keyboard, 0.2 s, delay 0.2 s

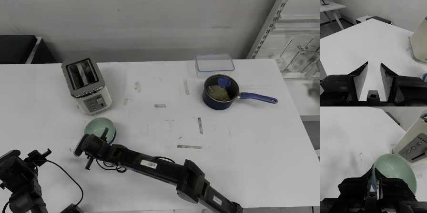R -293 778 274, -62 65 45, 40 -23 89, 4. L -490 703 194, -56 58 59, 73 0 68, 34. Camera 862, 0 86 51, 100 0 0

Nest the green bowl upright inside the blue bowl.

R> x4 L> z2
